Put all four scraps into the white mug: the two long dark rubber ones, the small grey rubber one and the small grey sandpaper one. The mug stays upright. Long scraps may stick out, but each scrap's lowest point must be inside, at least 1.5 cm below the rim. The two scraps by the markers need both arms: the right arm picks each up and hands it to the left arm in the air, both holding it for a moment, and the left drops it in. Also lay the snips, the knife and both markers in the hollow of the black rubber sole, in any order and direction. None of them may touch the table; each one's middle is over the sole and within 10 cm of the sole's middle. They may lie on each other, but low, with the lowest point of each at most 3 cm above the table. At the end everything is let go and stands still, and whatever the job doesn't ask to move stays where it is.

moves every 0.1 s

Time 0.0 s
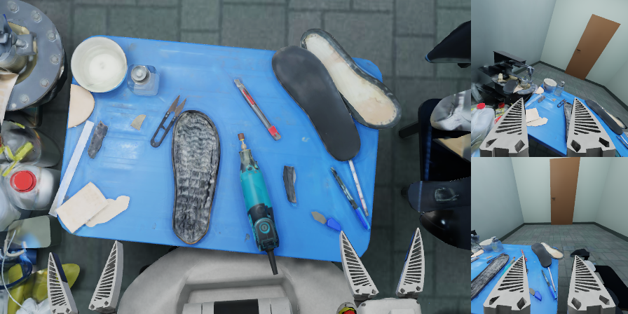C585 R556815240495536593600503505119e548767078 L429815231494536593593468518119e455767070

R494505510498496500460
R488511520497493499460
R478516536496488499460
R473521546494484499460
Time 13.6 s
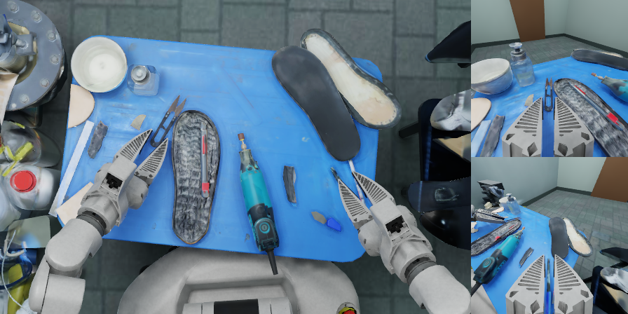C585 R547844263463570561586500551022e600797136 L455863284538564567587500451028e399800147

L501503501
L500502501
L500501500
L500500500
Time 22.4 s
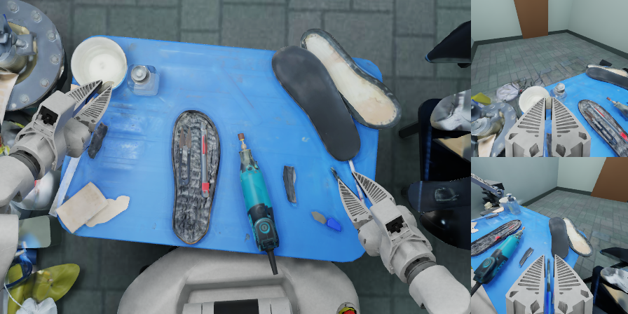C585 R547844263463570561586500551022e600797136 L432833308535572561587499451014e388779176

L483500562492497507500
L493519543494498505500
L497530528498499503500
L502540511498500502500
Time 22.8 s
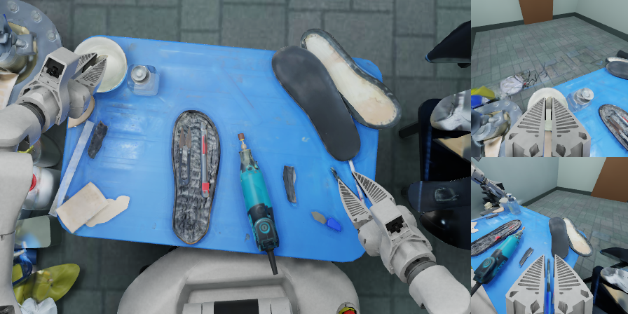C585 R547844263463570561586500551022e600797136 L428846320528580553589500454014e394770194

L502536506
L502527505500501501500
L502524503
L501512504
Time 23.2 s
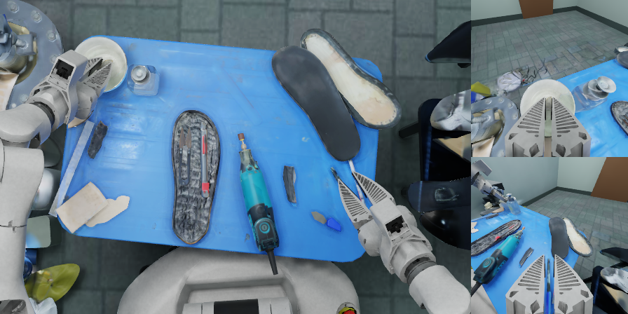C585 R547844263463570561586500551022e600797136 L428857321528581552589499454014e397772196

L501506504501500501500
L501503503500500501514
L502500503501501500509
L501496504
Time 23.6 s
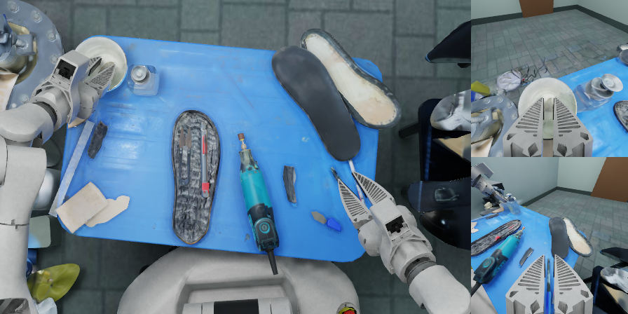C585 R547844263463570561586500551022e600797136 L428859321527581552589500454023e398772197

L501496504
L502497503
L502497503
L501498502
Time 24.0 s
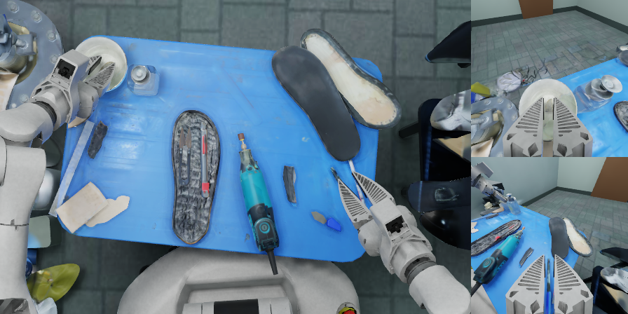C585 R547844263463570561586500551022e600797136 L428859321527581552589500454023e398773196

L501499501
hold
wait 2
L500486501504499498500
L500472501507499496500
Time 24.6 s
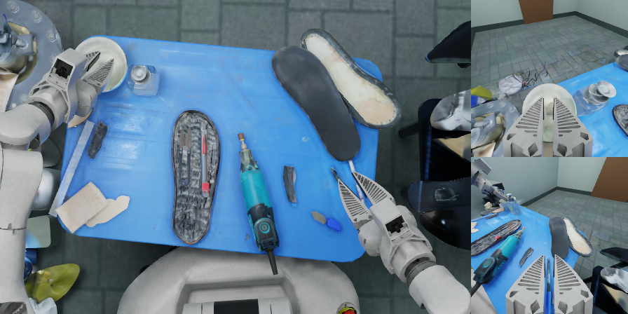C585 R547844263463570561586500551022e600797136 L428853323529578556589501454023e396774192

L499463485511499494500
L497455472514498492500
L495480447508497495500
L495504431501497498500
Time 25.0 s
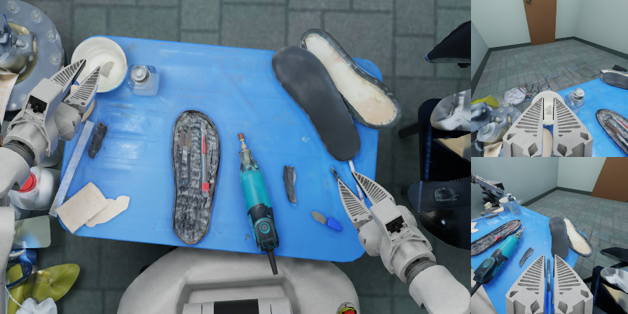C585 R547844263463570561586500551022e600797136 L425835312532564570591501458023e388783170

L495516425497498500500
L495518426497498500500
L496534434495498501500
L499550441493498501500
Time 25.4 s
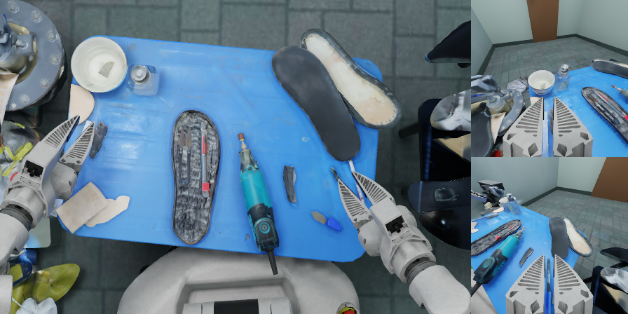C585 R547844263463570561586500551022e600797136 L422843286529566569592501461023e386788147

L500550465493498501500
L500546484494499502500
L499532496496499502500
L498521500497499501500
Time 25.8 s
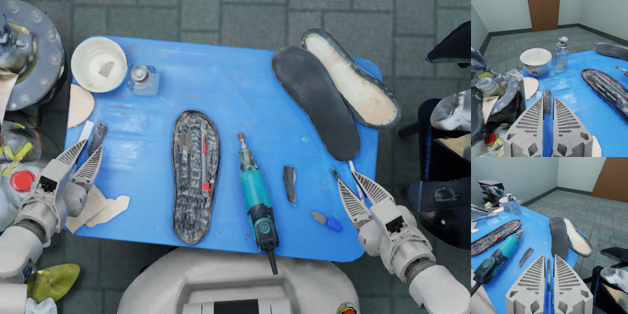C585 R547844263463570561586500551022e600797136 L423859279526572564592500462023e388790143

L498509502
L498502502
hold
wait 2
L499504501
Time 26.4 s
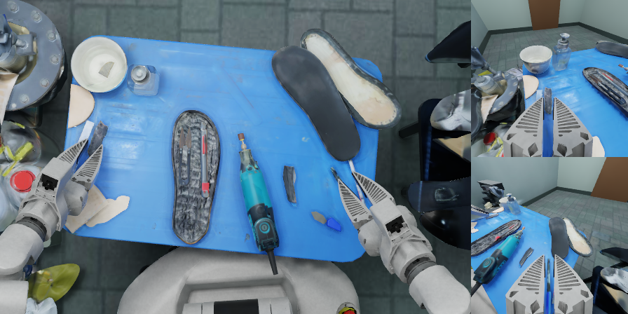C585 R547844263463570561586500551022e600797136 L422860279526572564593500462023e388790144

L499506501501501500500
L499507501
L499508499
L500507498499501500500
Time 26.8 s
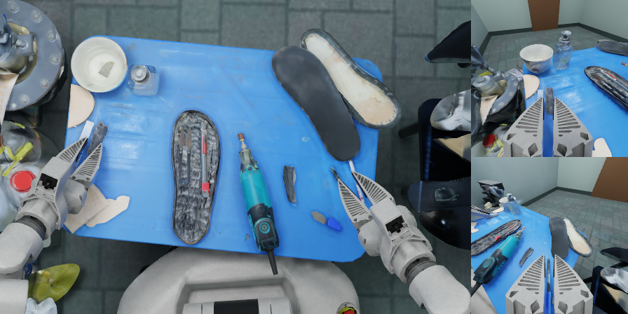C585 R547844263463570561586500551022e600797136 L421863280526572565592501461023e388790144

L501506498
L501506499
L500505498499501500488
L500505497499501500488
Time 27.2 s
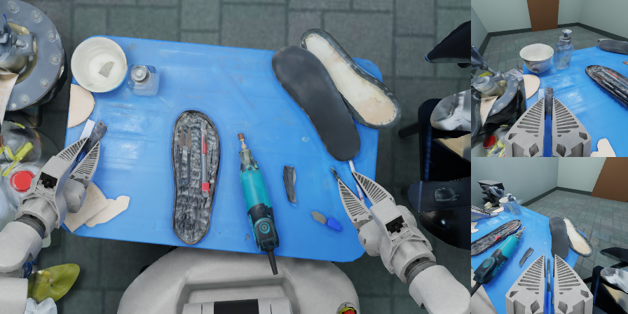C585 R547844263463570561586500551022e600797136 L421863281527571565592501461016e388790144

L502505496
L502504496
L502504496
L502504496
L502504496499500499507
L502505496
L502505496
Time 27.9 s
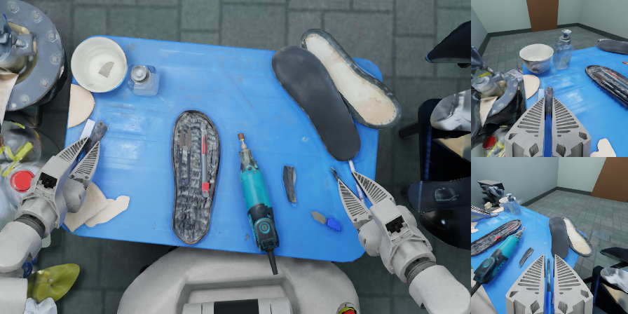C585 R547844263463570561586500551022e600797136 L421863281527571565592501460015e388790144

L502504496
L502504496
L502504496
L502504496
L502504496
L502490496500501499509
L502476496501502498500
L504456504502504498500
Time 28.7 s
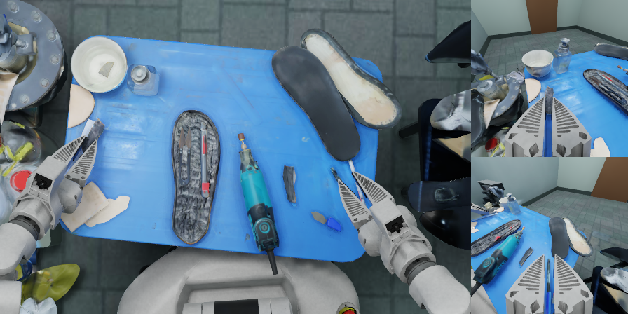C585 R547844263463570561586500551022e600797136 L421856281529570566591501459015e386788145

L506444511502506498500
L506442530500507499500
L505447543497508501500
L502447554496508502500
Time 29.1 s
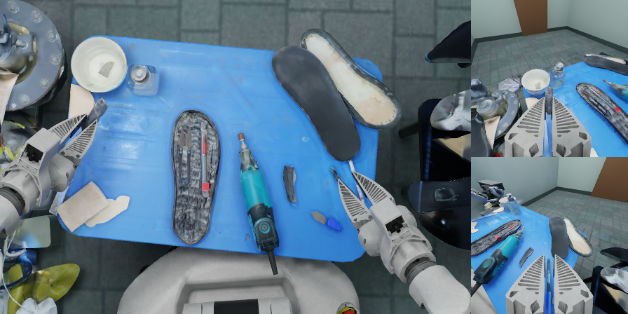C585 R547844263463570561586500551022e600797136 L425838292536572559586499448015e382777161

L499445560496508503500
L497456564496508504500
L495465567497508505500
L498499547499505503500
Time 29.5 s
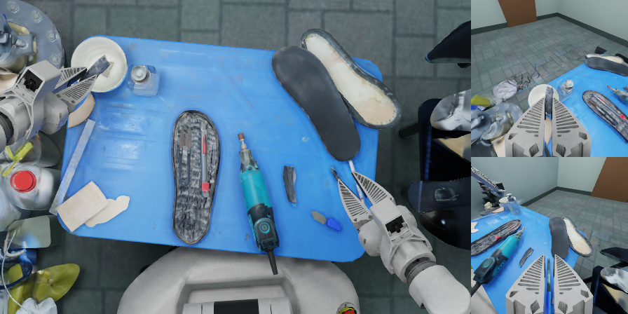C585 R547844263463570561586500551022e600797136 L425831313538579548579499438015e385760190

L501529526500502502500
L503552504497502501500
L503547500
L502537499499501501500
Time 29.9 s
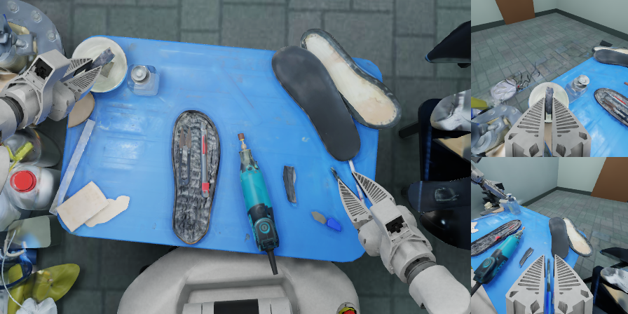C585 R547844263463570561586500551022e600797136 L425847317538581545577499437015e390761196

L502531497
L502519499
L501514498498500500500
L501507499499500500514
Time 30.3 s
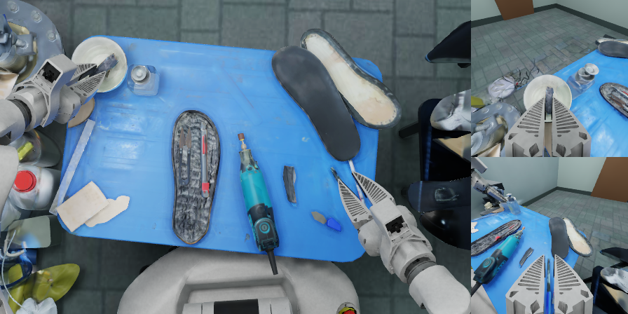C585 R547844263463570561586500551022e600797136 L425855316537582544577499436018e393764197

L501500500500500500509
hold
hold
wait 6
R500510500499500500506 L501488499501501498500
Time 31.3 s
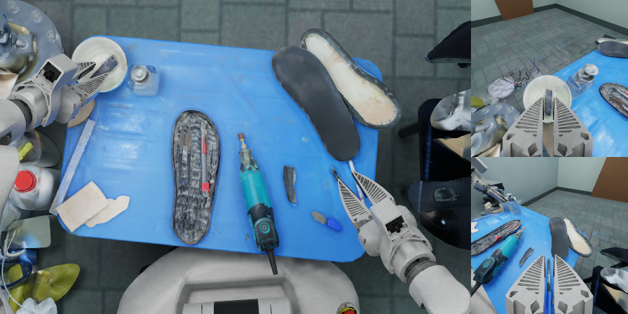C585 R547845263463570561586500551023e600797136 L425854316537581545577499436025e392764196

R501521500498500499506 L501476498503502497500
R502528501 L505464481505503495500
R502529503499500499500 L509460465506504494500
R502523501499500499494 L508474448504504496500
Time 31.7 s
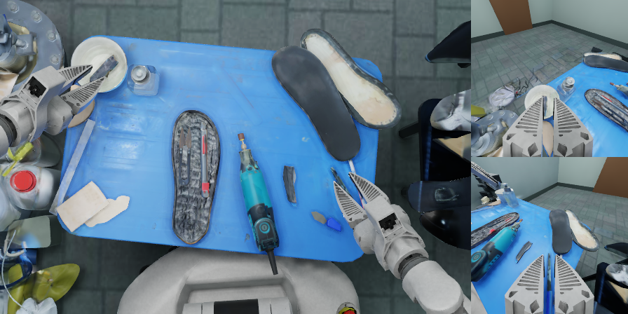C585 R547856263464572559586500552025e600797135 L428837309545574550575500433025e383764183

R502515502499500499494 L509486440503503496500
R501506502 L511493435503503496500
R501501503 L513497433502504496500
R501499503 L514504440501504497500
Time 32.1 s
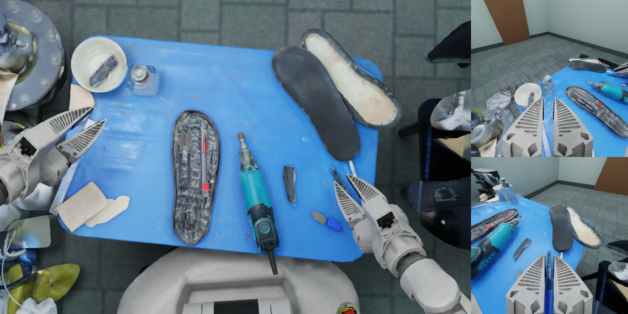C585 R547859262464573558586501552020e600797135 L431828288550567554572501431025e375766160

R501499503 L513508451501504497500
R501499502 L511512465501503497500
R501499502 L509515476500502497500
R501499502 L507509488
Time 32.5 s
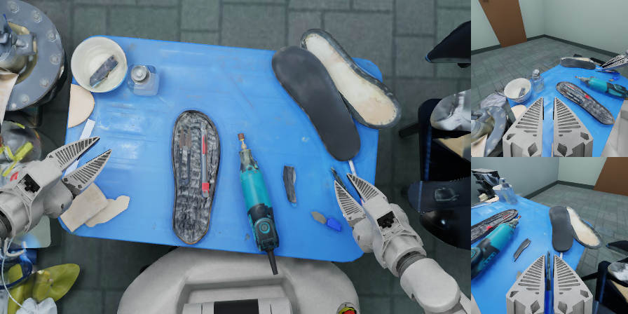C585 R547859263464573558586500552020e600797135 L433831276554565554571500429025e374767147

L505503495
L504498499
L503498500
L503498500
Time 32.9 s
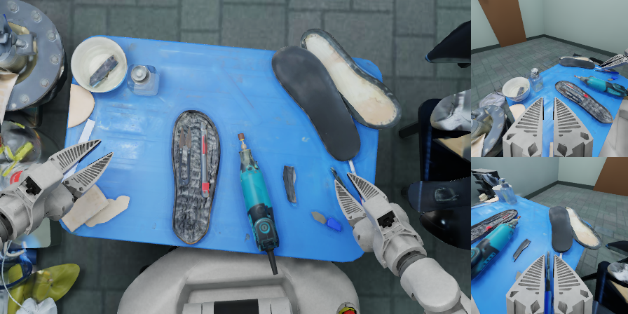C585 R547859263465573559586500552020e600797136 L433832275554565554570500429025e374767147

L503498500
L502499500
L502499500
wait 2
R498503499
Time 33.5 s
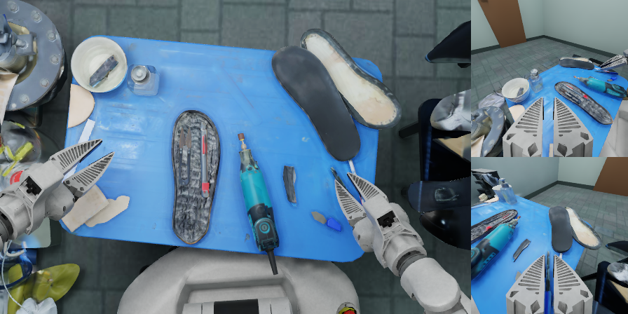C585 R547859263465573559586500552020e600797135 L434831275554565554570500429025e374767147

R496506499500501501500
R497509500
R499509500
R500507500
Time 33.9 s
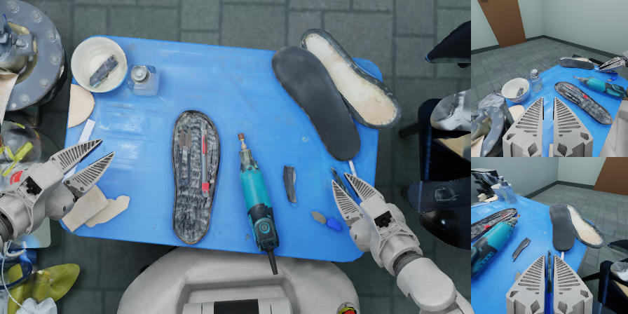C585 R546862263464573559586501551020e599798135 L434831275555564554570500429025e374767147

R500506499
R500506499
R499506498
R499506498
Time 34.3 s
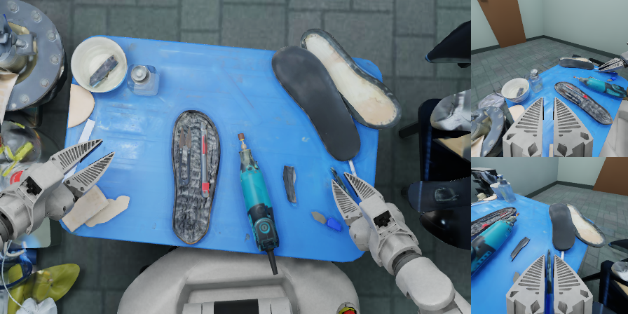C585 R546863263465572559586501551020e599798135 L434831275555564554570500429025e374767147

R500506498
R500505498500500500487
R499503498500500500487
R499502497
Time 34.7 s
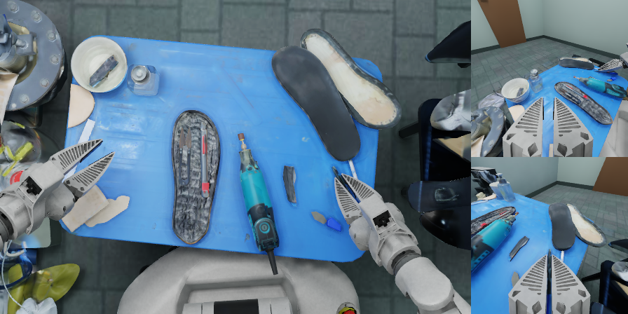C585 R546864264465572560586500551008e598798134 L434831275555564554570500429025e374767147

R499502497
R499502497
R499502497
R499502498
R499502498
R499502498
R499502498
R499502498
R499502498
R499502498
R499502498
R499490498503503503495
R499478499506506507495
R489462504510510510495
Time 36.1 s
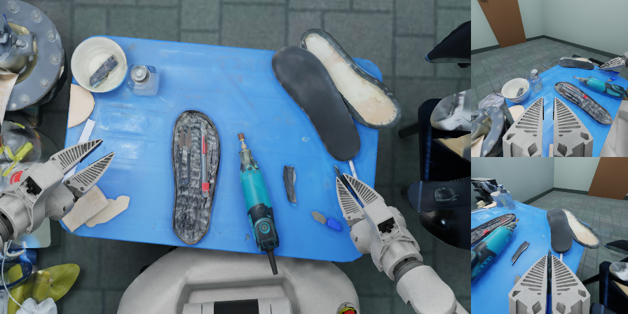C585 R546858264465566566589502546007e595798128 L434831275555564554570500429025e374767147

R479452507513513512508
R465455515509511511500
R455466520505508507500
R450468526503506504500
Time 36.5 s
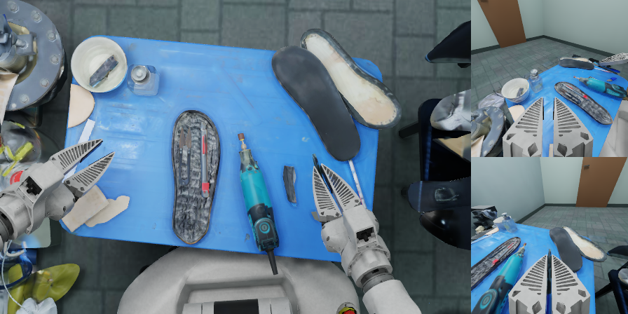C585 R531844269468555577594509533008e581804125 L434831275555564554570500429025e374767147

R450469529502506503500
R448470528502505503500
R445471527502505504500
R445476522501506503500
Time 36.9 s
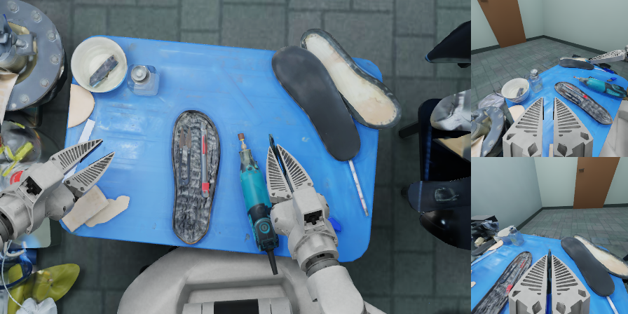C585 R508835278472554580596512526008e561812138 L434831275555564554570500429025e374767147

R443480517501506503500
R441483512501506504500
R441486510501506504500
R443495509500506504500
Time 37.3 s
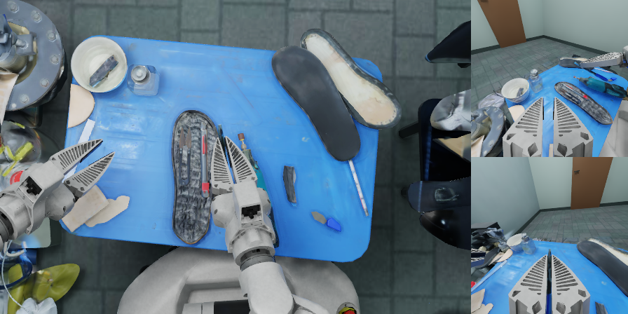C585 R484831281476553582597515519008e541812143 L434831275555564554570500429025e374767147

R445505508498507503500
R463529506494506503500
R480547505491505503500
R495549503491504501500e484494503
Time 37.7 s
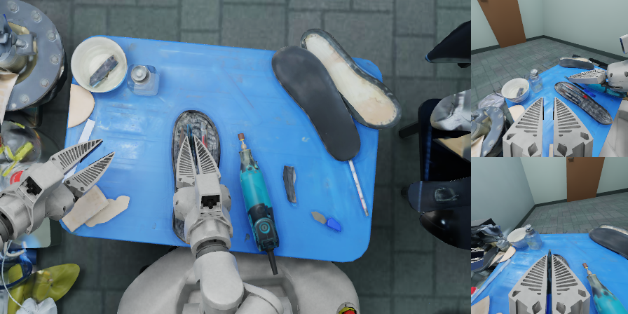C585 R471845282481560578598519510008e529809145 L434831275555564554570500429025e374767147

R498541502493502501500e489496503
R499531501495501501500
R500524501496501501500
R500515502497501501500
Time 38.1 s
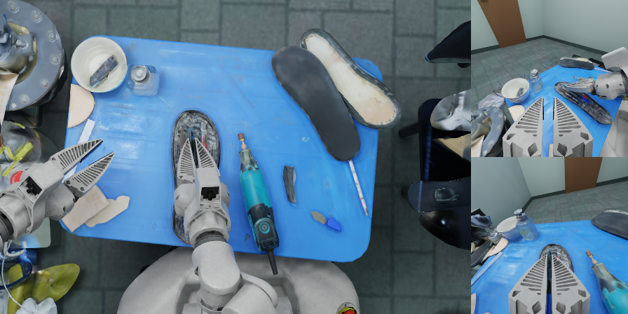C585 R471858282482565574598520506008e526808146 L434831275555564554570500429025e374767147

R499508502
R499502502500500501514
R500500502500500501508
R501499502
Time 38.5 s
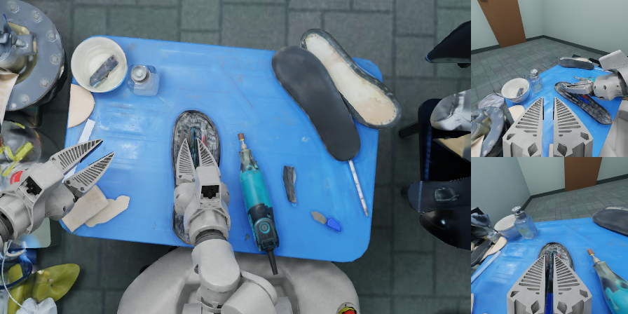C585 R471859282481566573598521506017e526808146 L434831275555564554570500429025e374767147

R500499502
R500499502
R500499502
hold
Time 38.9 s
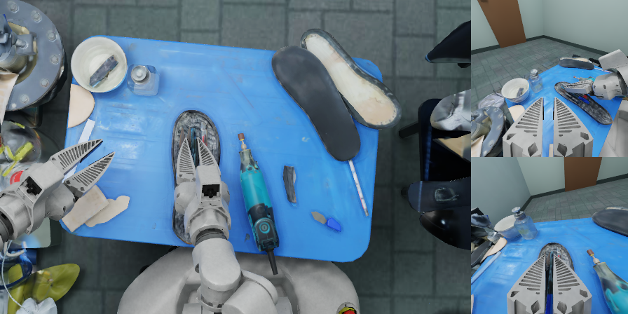C585 R471859282481566573598521506016e526808146 L434831275555564554570500429025e374767147

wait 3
R500487500502501500500
R500474500504501500500
R511459496506501499500
R523452493507500498500
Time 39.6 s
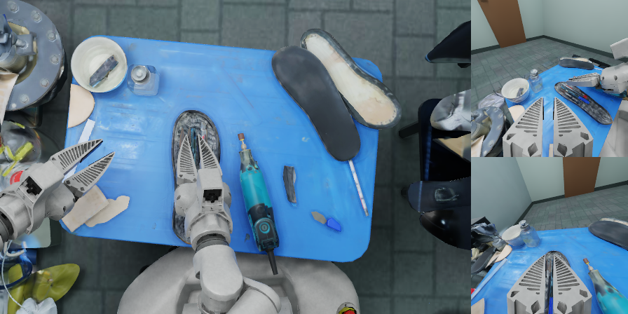C585 R473846282482560578597521507016e528808144 L434831275555564554570500429025e374767147

R542470488504498497500
R556491484501496495500
R562504481499495494505
R561509480499494495505
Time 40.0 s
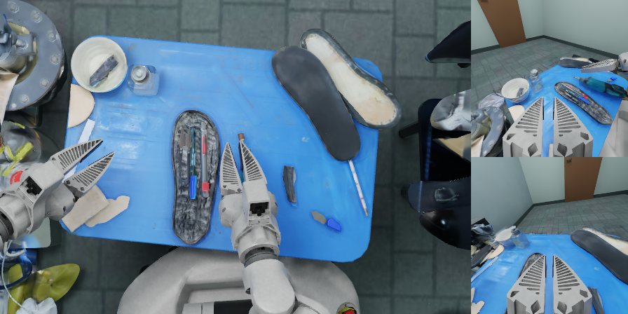C585 R495841278481559578598516512018e540811139 L434831275555564554570500429025e374767147

R561510480499494495500
R560511479498494494500
R559511479498494494500
R559511480499495494500
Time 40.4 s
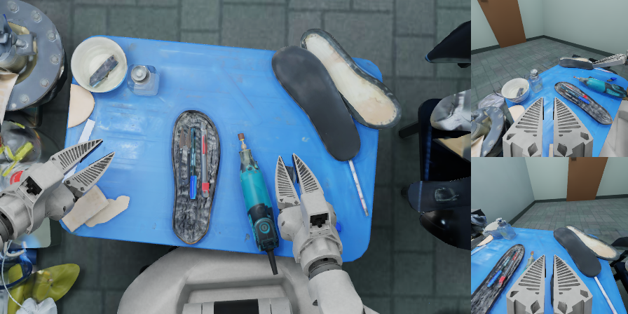C585 R521844272479561576598510519019e560812134 L434831275555564554570500429025e374767147

R560512479499495494500
R558511479499494494500
R557515480498494494500
R555519480498495495500
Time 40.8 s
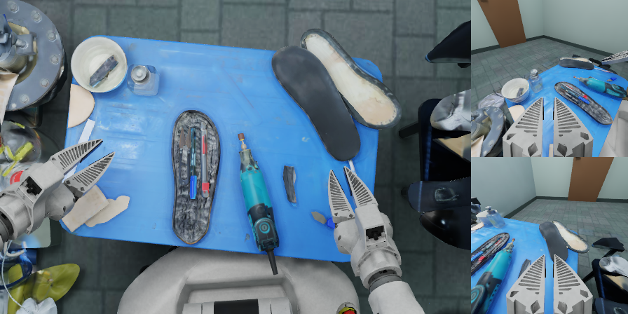C585 R546847266478563574597503526019e580805126 L434831275555564554570500429025e374767147

R540529484497496496500e536477480
R525536487496498496500e523484489
R514528494497499498500
R505521497498499499500
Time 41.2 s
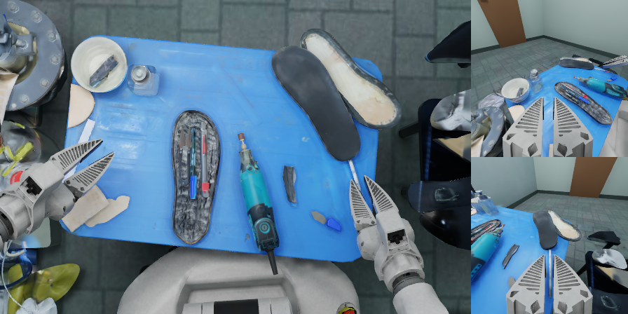C585 R555858262478567571596501529019e589800121 L434831275555564554570500429025e374767147

R502511498
R501504499
hold
hold
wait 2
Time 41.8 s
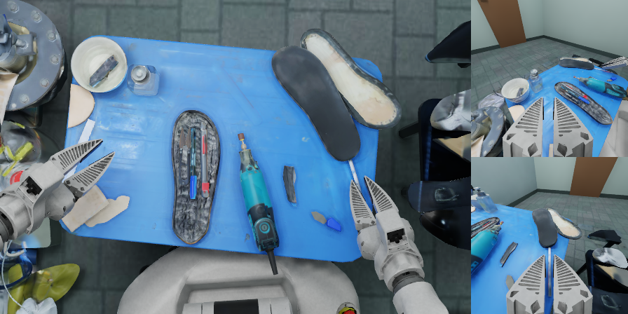C585 R555860262478567571596500529019e589799121 L434831275555564554570500429025e374767147

hold
hold
R500504499
R500507499
R501507499500501500500
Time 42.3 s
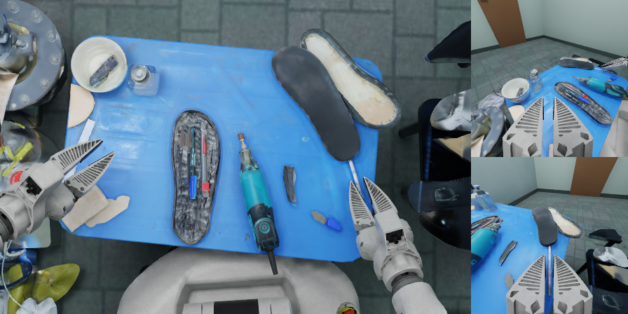C585 R555861262478567571596500529019e589799121 L434831275555564554570500429025e374767147

R501506499
R502505499
R502504499
R501505500
